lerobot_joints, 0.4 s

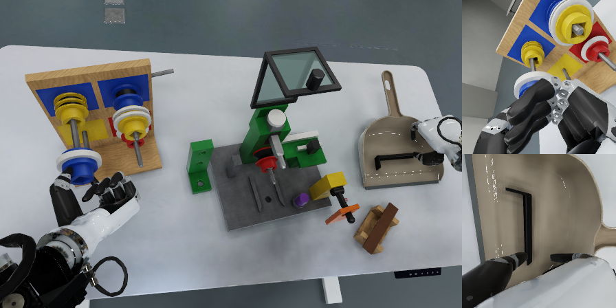R joints 41 -41 12 52 -114 -12 -14, 475 -429 67, 25 6 -97, 96 10 25, 29, tips -33 98 196, -38 152 215, -44 110 161, -64 116 153, -85 122 146. L joints -6 71 -49 -126 -129 1 -25, 339 320 223, 78 47 -41, -2 -63 -78, 34, tips 40 104 193, 43 173 206, 46 120 151, 68 124 144, 89 128 137. Camera 146 195 762, 39 -19 -90, -7 -98 18
{"right_j1.pos": 41.3, "right_j2.pos": -40.7, "right_j3.pos": 11.7, "right_j4.pos": 52.2, "right_j5.pos": -113.6, "right_j6.pos": -12.4, "right_j7.pos": -13.6, "right_grip.pos": 31, "right_thumb_x.pos": -33.4, "right_thumb_y.pos": 98.4, "right_thumb_z.pos": 196.4, "right_index_x.pos": -37.7, "right_index_y.pos": 152.4, "right_index_z.pos": 215.2, "right_middle_x.pos": -43.6, "right_middle_y.pos": 110.2, "right_middle_z.pos": 160.7, "right_ring_x.pos": -64.3, "right_ring_y.pos": 115.7, "right_ring_z.pos": 152.8, "right_little_x.pos": -85.1, "right_little_y.pos": 121.5, "right_little_z.pos": 145.8, "left_j1.pos": -6.3, "left_j2.pos": 70.8, "left_j3.pos": -49.3, "left_j4.pos": -126.3, "left_j5.pos": -129.1, "left_j6.pos": 0.5, "left_j7.pos": -25.3, "left_grip.pos": 36, "left_thumb_x.pos": 39.6, "left_thumb_y.pos": 103.8, "left_thumb_z.pos": 193.5, "left_index_x.pos": 42.8, "left_index_y.pos": 172.7, "left_index_z.pos": 205.6, "left_middle_x.pos": 46.2, "left_middle_y.pos": 119.6, "left_middle_z.pos": 151.4, "left_ring_x.pos": 67.6, "left_ring_y.pos": 124.2, "left_ring_z.pos": 144.1, "left_little_x.pos": 88.6, "left_little_y.pos": 127.8, "left_little_z.pos": 136.7}

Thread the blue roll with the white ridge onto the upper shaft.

{"right_j1.pos": 41.3, "right_j2.pos": -40.7, "right_j3.pos": 11.7, "right_j4.pos": 52.2, "right_j5.pos": -113.6, "right_j6.pos": -12.4, "right_j7.pos": -13.6, "right_grip.pos": 34, "right_thumb_x.pos": -33.4, "right_thumb_y.pos": 98.5, "right_thumb_z.pos": 196.4, "right_index_x.pos": -37.8, "right_index_y.pos": 152.2, "right_index_z.pos": 215.2, "right_middle_x.pos": -43.6, "right_middle_y.pos": 110.2, "right_middle_z.pos": 160.7, "right_ring_x.pos": -64.3, "right_ring_y.pos": 115.7, "right_ring_z.pos": 152.8, "right_little_x.pos": -85.1, "right_little_y.pos": 121.5, "right_little_z.pos": 145.8, "left_j1.pos": -7.7, "left_j2.pos": 70.9, "left_j3.pos": -50.3, "left_j4.pos": -130.2, "left_j5.pos": -130.8, "left_j6.pos": -0.8, "left_j7.pos": -29.7, "left_grip.pos": 20, "left_thumb_x.pos": 39.6, "left_thumb_y.pos": 103.8, "left_thumb_z.pos": 193.5, "left_index_x.pos": 42.8, "left_index_y.pos": 172.6, "left_index_z.pos": 205.6, "left_middle_x.pos": 46.2, "left_middle_y.pos": 119.6, "left_middle_z.pos": 151.4, "left_ring_x.pos": 67.6, "left_ring_y.pos": 124.2, "left_ring_z.pos": 144.1, "left_little_x.pos": 88.5, "left_little_y.pos": 127.8, "left_little_z.pos": 136.7}
